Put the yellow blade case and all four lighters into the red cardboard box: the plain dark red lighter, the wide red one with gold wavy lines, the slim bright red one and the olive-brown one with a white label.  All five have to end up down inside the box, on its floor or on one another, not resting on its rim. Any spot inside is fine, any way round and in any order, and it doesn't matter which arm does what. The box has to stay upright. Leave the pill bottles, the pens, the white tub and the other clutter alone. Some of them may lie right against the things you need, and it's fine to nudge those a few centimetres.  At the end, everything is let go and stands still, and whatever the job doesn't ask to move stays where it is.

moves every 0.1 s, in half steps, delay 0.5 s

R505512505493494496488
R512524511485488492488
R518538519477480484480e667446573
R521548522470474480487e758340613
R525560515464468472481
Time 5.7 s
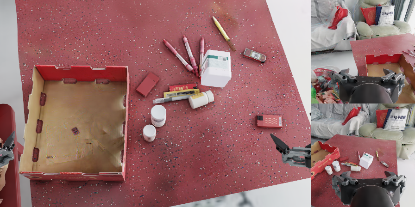C569 R571700313461557572588501547102e592669173 L412702310508557582600499491101e402654158

R530568512461464467486
R531562518467462467480e610350693
R536560521473460466486e561380685
R535564523480456474491
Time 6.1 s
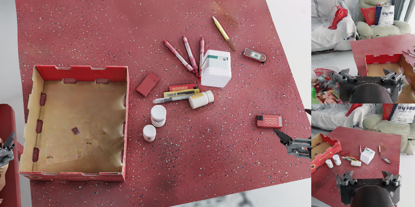C569 R573705318458569559582501557082e615657187 L412702310508557582600499491101e402654158

R536568528485452478500
R542576529495450488500
R540576531502448500500
R550582523502454509500
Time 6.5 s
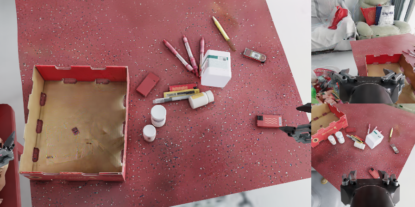C569 R578717321464589529563500578060e644626222 L412702310508557582600499491101e402654158

R547578526500458515500
R543568519499472512500
R538558514500482506500
R522534503499492504500
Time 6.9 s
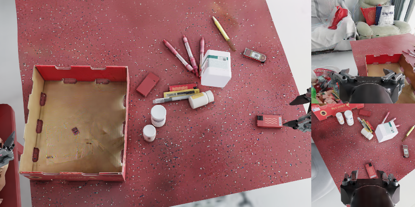C569 R582730327461591512529499596058e644612251 L412702310508557582600499491101e402654158

R512514501
R504502501
hold
hold
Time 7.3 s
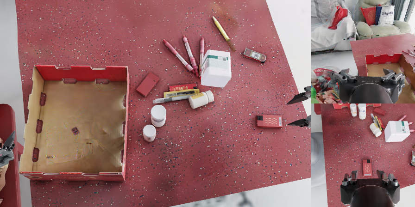C569 R587742331450586503506500600058e638608270 L412702310508557582600499491101e402654158

R487512503
R472522503
R462534503
R463544501
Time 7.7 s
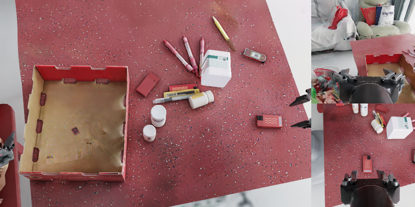C569 R589744331450587502505500600058e635609275 L412702310508557582600499491101e402654158

R469546498
R477544500
R485536500
R492528500
R498512500500500498460
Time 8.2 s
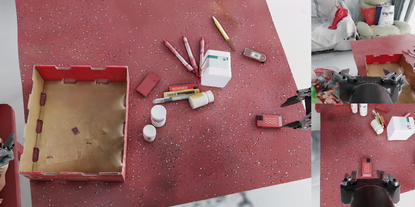C569 R582750332450586503505500600058e632611280 L412702310508557582600499491101e402654158

R500502502500500500460
R498498501500500500460
R500498502500500500467
R500498502500500500467
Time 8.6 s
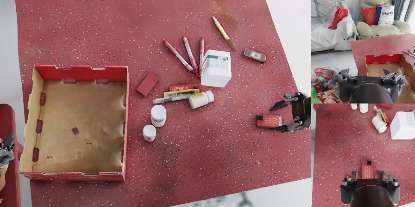C569 R578757332450586502505500600058e628615285 L412702310508557582600499491101e402654158

R498498501500500500466
hold
hold
R485480502
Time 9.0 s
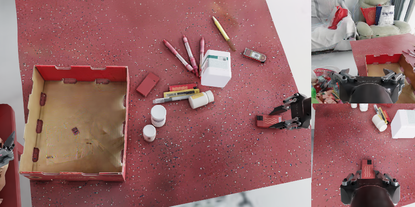C569 R579758332450587502505500600034e628615286 L412702310508557582600499491101e402654158

R472460503
R437444505
R410440506500502502490
R378436508501502504490
R366436509500504506490
R354440506500504506490
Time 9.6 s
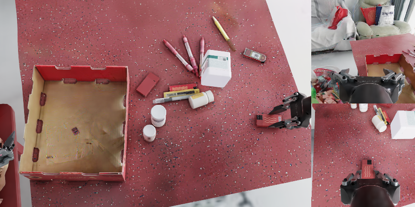C569 R576754333451587502505500600034e628613285 L412702310508557582600499491101e402654158

R356448507501504504490
R354452504500504506490
R358456507500506506490
R358464505501506504490
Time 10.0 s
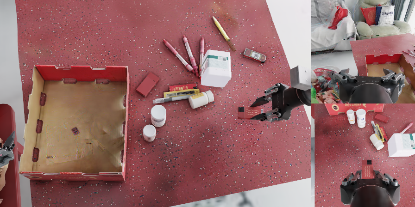C569 R556743335450587504509501600034e627609286 L412702310508557582600499491101e402654158

R357468503501506504490
R355474502501506504490
R357478503501506504490
R357486503501506504490e422534548
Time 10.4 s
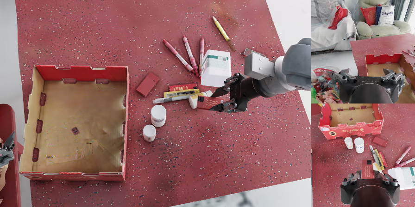C569 R528733338448585507515500599034e620608294 L412702310508557582600499491101e402654158

R359490510501508504490e414538546
R357500511500508506490
R358506514501508504490
R365526513501508502490
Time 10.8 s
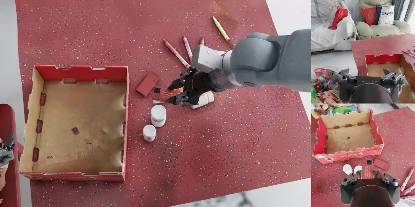C569 R499728339446583511520500598034e606610305 L412702310508557582600499491101e402654158

R365536513501508504490
R379564513500508502490e373548513
R391582516501508502490e371554503
R430594515
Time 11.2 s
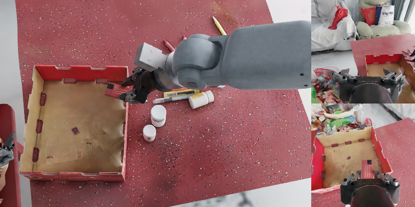C569 R470727341444582515526500597034e586618313 L412702310508557582600499491101e402654158

R462602511
R488584514
R496564507
R502530509500502500515
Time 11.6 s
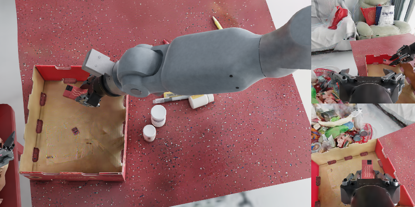C569 R443737343442580518530500595034e564628316 L412702310508557582600499491101e402654158

R501510502500502500515
R501500502500500500514e491488502
R500500500500500500505e491488502
hold
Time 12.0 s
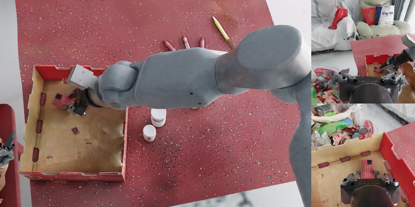C569 R438753344443580519531500595034e552638314 L412702310508557582600499491101e402654158

hold
hold
hold
R502474500
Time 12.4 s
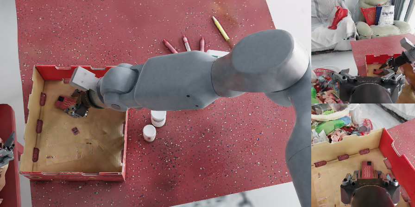C569 R438755344443580519532501595048e551639314 L412702310508557582600499491101e402654158

R506448501
R527414509
R545396511
R578400520500502500500
R598412519499502498500
R620440522
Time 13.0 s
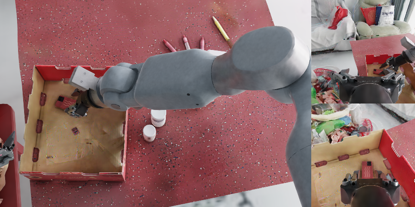C569 R439750344443580519532500595048e554634315 L412702310508557582600499491101e402654158

R626454526499500498500
R636476526
R635482530499502496500
R635494528497504495500
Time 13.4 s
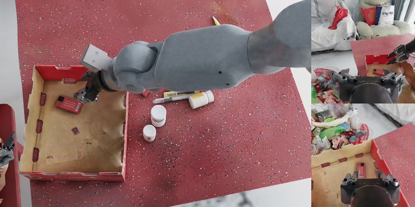C569 R453731349444581520533500594048e569621317 L412702310508557582600499491101e402654158

R635498530
R638506533499504498500
R640510533499506496500
R639514537499504496500
